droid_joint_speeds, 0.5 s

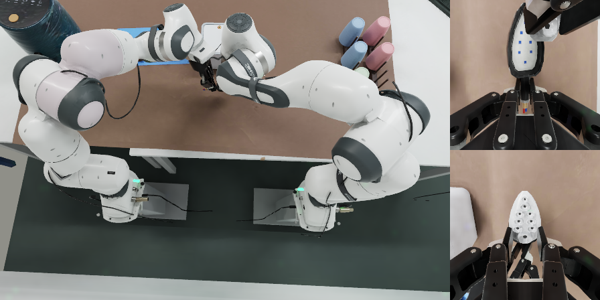R joints 1 -2 42 -126 3 129 128, 388 -27 140, 4 5 -100, -100 -7 -4, 32. L joints -6 11 -31 -123 -29 123 72, 388 38 72, -35 -35 -87, -93 3 36, 15. Camera -142 -28 1145, 24 1 -97, 4 -100 0

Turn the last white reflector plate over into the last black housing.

[0.04, 0.12, 0.00, 0.00, -0.11, 0.09, 0.11, 1.00, 0.00, 0.00, 0.00, 0.00, 0.00, 0.00, 0.00, 1.00]
